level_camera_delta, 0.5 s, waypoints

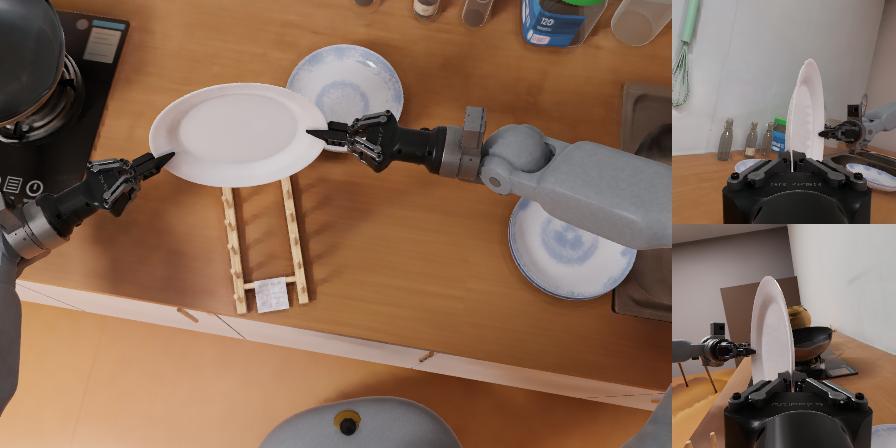R -34 865 395, -98 4 19, 19 16 97, 4. L -244 873 361, 87 -6 49, 47 -20 -86, 3. Camera 1058, 0 96 28, 100 0 0

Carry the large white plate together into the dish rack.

R500524501501500500496 L501524500500499500497
